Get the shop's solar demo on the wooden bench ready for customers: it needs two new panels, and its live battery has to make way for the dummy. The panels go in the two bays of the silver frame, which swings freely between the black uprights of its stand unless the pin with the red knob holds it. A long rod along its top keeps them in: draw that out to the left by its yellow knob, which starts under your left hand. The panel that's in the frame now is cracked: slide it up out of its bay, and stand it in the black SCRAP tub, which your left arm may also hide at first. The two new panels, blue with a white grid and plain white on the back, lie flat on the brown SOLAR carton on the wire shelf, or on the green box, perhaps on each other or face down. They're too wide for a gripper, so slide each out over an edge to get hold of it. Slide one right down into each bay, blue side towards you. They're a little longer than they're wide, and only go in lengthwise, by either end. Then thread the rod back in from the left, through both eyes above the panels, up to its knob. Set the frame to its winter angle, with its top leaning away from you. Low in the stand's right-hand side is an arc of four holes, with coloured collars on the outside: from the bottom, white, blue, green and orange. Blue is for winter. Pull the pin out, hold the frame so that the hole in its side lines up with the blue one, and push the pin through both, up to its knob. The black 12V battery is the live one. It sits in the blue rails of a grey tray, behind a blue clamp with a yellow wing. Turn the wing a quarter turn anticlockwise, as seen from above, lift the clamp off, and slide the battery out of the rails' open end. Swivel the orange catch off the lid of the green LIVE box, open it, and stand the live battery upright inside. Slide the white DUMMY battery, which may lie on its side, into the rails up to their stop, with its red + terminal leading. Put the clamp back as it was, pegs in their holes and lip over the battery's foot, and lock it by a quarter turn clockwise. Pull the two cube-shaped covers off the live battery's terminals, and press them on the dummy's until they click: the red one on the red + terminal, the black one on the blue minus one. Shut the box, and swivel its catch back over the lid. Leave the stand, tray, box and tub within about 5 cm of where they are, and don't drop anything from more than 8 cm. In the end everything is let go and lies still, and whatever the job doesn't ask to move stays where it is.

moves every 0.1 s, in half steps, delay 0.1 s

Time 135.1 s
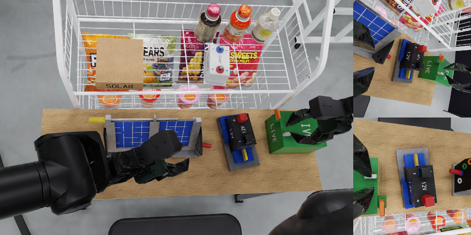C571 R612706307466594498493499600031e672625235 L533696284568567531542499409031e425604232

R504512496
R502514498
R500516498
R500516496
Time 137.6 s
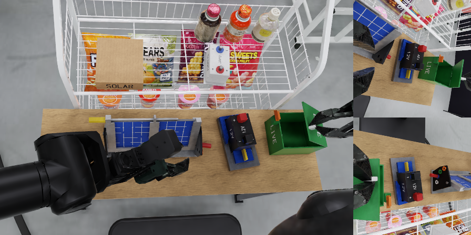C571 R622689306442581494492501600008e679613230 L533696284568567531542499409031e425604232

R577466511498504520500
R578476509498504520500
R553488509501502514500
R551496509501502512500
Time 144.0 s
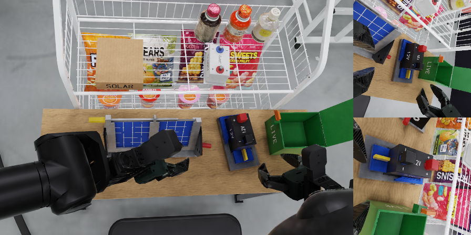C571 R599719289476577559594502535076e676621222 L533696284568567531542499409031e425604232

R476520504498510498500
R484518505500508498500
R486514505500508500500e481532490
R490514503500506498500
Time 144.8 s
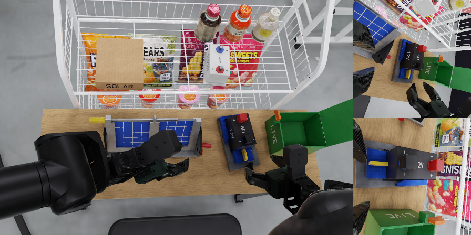C571 R593725290485579560597501523076e669633220 L533696284568567531542499409031e425604232

R498504504
R500502504
R500502504
hold
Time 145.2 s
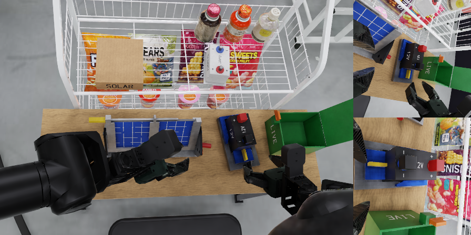C571 R592725290486579560597501522076e668635220 L533696284568567531542499409031e425604232

hold
hold
hold
R484500497500502498460
R470498493500502498460
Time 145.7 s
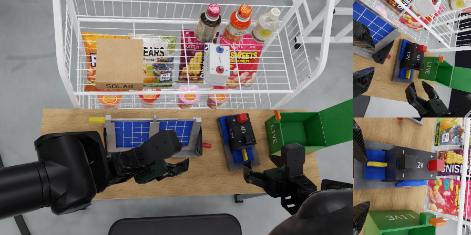C571 R592725291486579560597501522076e668635220 L533696284568567531542499409031e425604232

R470500493500500500465
R482502498502500500484
R490508503500500500495
R495512506
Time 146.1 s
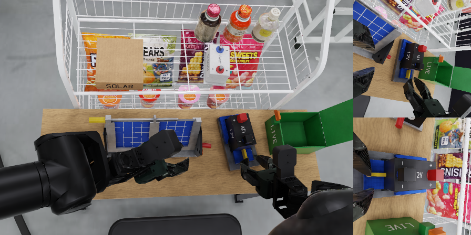C571 R587725290487579560598500521036e665639220 L533696284568567531542499409031e425604232

R497518516
R498526520
R509518511
R518506500
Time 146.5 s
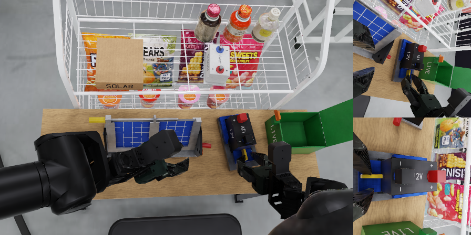C571 R586729293486579560598501521036e663641221 L533696284568567531542499409031e425604232

R521500494
R521500490
R518498496
R520500502
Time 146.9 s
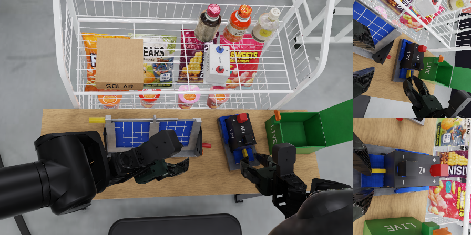C571 R589730292486579560598501522036e664639221 L533696284568567531542499409031e425604232

R520500506
R521500510
R519500514
R517500516
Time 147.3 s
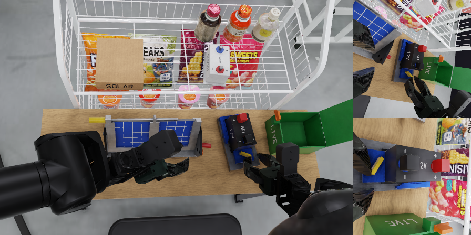C571 R592730292486579559598501522036e666638221 L533696284568567531542499409031e425604232

R511498511
R507498507
R504500502
R502500502
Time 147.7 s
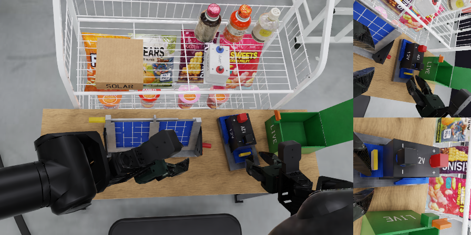C571 R593730294487579560598500521036e666637221 L533696284568567531542499409031e425604232

R502498502
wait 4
R494498495500500500540
R489498489500500500540
R483500488500500500532
R483502486498500502514
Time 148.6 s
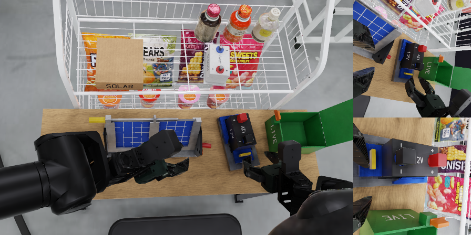C571 R593729294488579560598499521067e666638221 L533696284568567531542499409031e425604232

R477504492
R470508499
R468510503
R474510504500498500500
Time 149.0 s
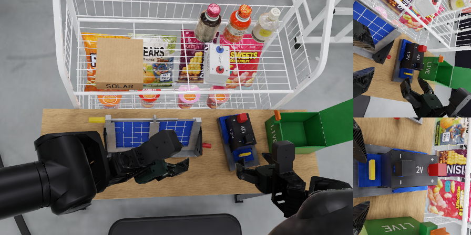C571 R588730293487579560598501521076e663640221 L533696284568567531542499409031e425604232

R482508500
R490510501
R492512501
R492510497
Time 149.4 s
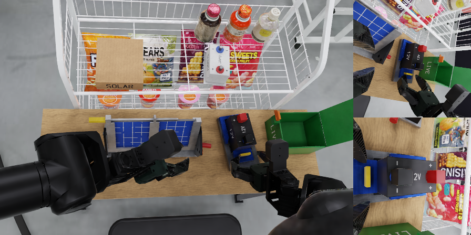C571 R585731295487579560598500521076e661643222 L533696284568567531542499409031e425604232

R494512497
R496516498
R496518498
R496518500
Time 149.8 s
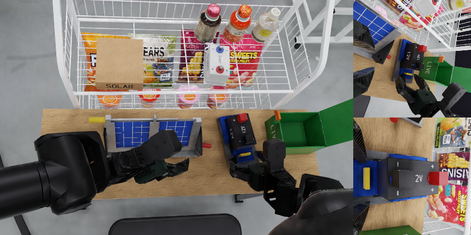C571 R584733295487579560598500521076e660644222 L533696284568567531542499409031e425604232

R496512498
R498506498
R496504496
R496502496
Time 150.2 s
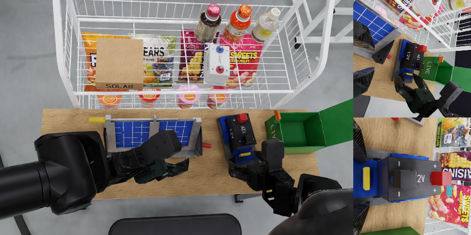C571 R584735295487579560598500521076e659645222 L533696284568567531542499409031e425604232

R496502496
R496502496
R498502498
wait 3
R500500500500500500472
R500500500500500500472
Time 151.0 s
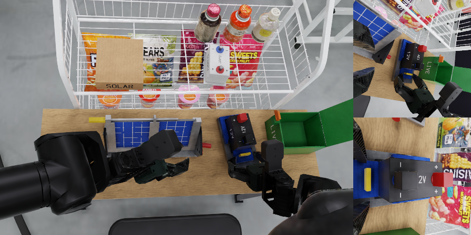C571 R584735295486579560598500521074e659645222 L533696284568567531542499409031e425604232

R500500500500500500478
R500500500500500500489
R500492500500500500489
R500484500500500500489
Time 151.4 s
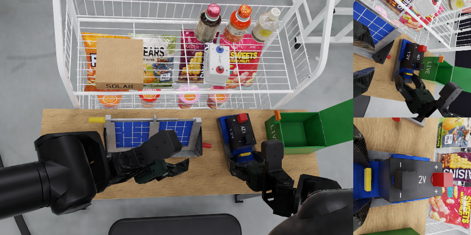C571 R584735295486579560598500521060e659645222 L533696284568567531542499409031e425604232

R500476500
R500474502
R503472486
R509470471
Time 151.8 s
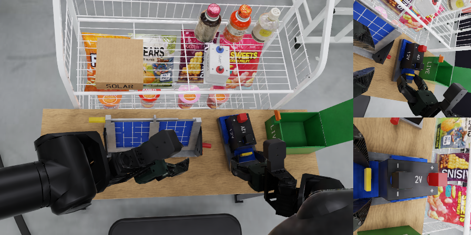C571 R584732295487579559598500522060e660644222 L533696284568567531542499409031e425604232

R515478465500496500490
R521482472500494500490
R538490475500488500490
R548496476500484500490
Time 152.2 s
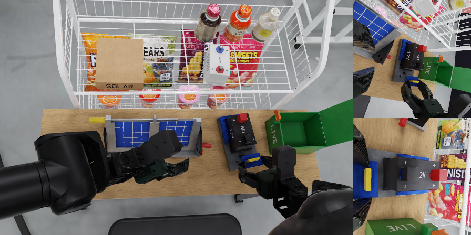C571 R589727289485579559597500525060e666637220 L533696284568567531542499409031e425604232

R564502480500482498490
R566502480500480500490
R568504480500482500490
R543504486498490498490
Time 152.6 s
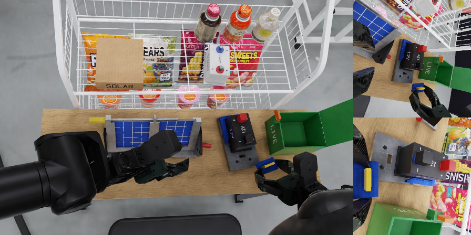C571 R599727286477578558593500536060e674626220 L533696284568567531542499409031e425604232

R533510487498492498490
R531510489500490500490
R533512491500494498490
R517518491500496500490
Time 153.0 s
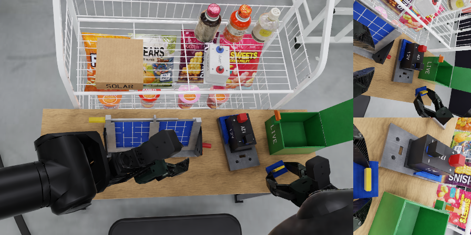C571 R607728284473579556590500544060e678619220 L533696284568567531542499409031e425604232

R509522493
R511524493498498498490
R506516497
R504512498
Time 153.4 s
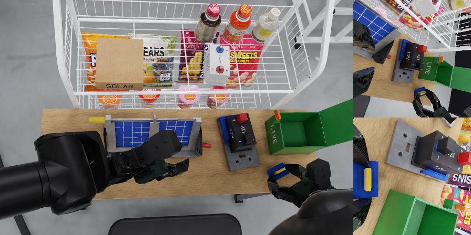C571 R610732282472579555589500546060e678620219 L533696284568567531542499409031e425604232

R502512500
R500514500
R500514502
R500514502
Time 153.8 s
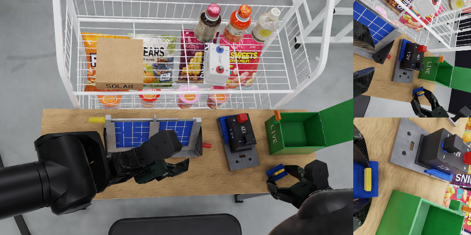C571 R610735282472579554589500546060e677621219 L533696284568567531542499409031e425604232

R502508502e495510490
Re499504490
hold
hold
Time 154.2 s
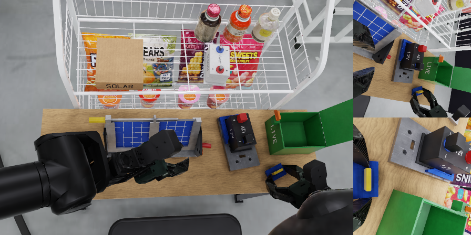C571 R610736283472579555589500546060e676623218 L533696284568567531542499409031e425604232

hold
R500500498500500500519
R498500500500500500519
R498470500500500500516
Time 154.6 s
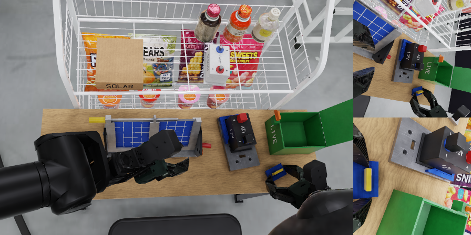C571 R610736282472579555589500546066e676622218 L533696284568567531542499409031e425604232

R498438502500500500507
R489436507
R477452506498500500500
R465468511496504500500
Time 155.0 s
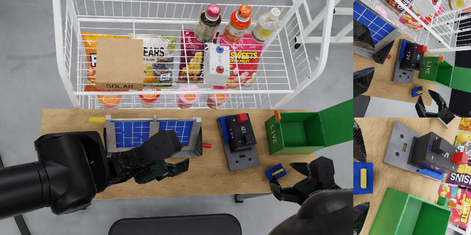C571 R610727283473580554589499546078e679617220 L533696284568567531542499409031e425604232

R456474522496504500500
R440482525494504499500
R433486532494506497500
R429486532494506499500
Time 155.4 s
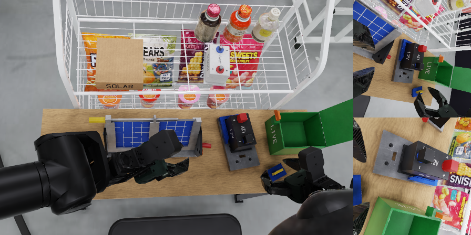C571 R601724286477583551591500542078e676622222 L533696284568567531542499409031e425604232

R433486534492508499500
R434486538492508497500
R438486539492508497500
R451486550488510497500e436562536
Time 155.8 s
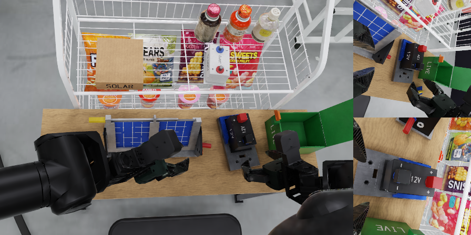C571 R587722291481587546593501537078e667635227 L533696284568567531542499409031e425604232

R463486557486512495500e434554544
R473486558488514495500
R485492537492508497500
R499494532494506497500
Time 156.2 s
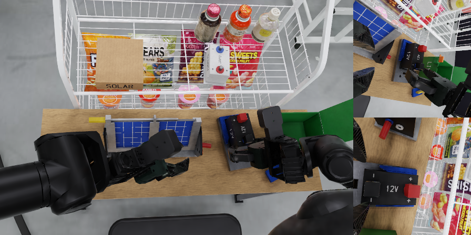C571 R579720300486591539595501530078e655645235 L533696284568567531542499409031e425604232

R507494533492508495500
R505490535494508495500
R504492526494506497500
R504496520494504499500
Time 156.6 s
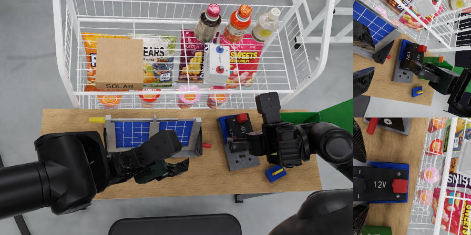C571 R579718306491593534597500525078e651646241 L533696284568567531542499409031e425604232

R504496520496504498500
R504496518
R501496516496504500500
R503496516494504499500
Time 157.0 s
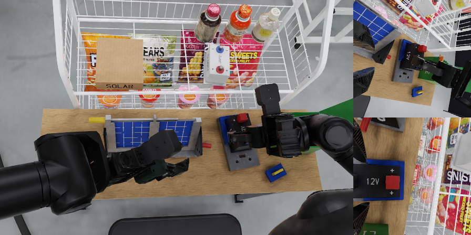C571 R580718309492595532597500523078e649646244 L533696284568567531542499409031e425604232

R503496514
R503498508
hold
hold
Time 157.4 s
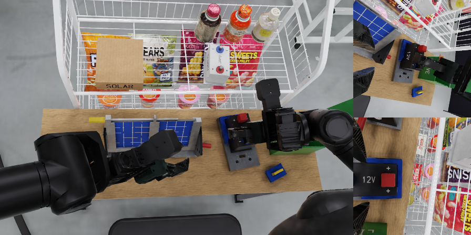C571 R580717311493595530598500522078e647646246 L533696284568567531542499409031e425604232

hold
R500508502
R500516502
R500518500
R500516498
R500516496
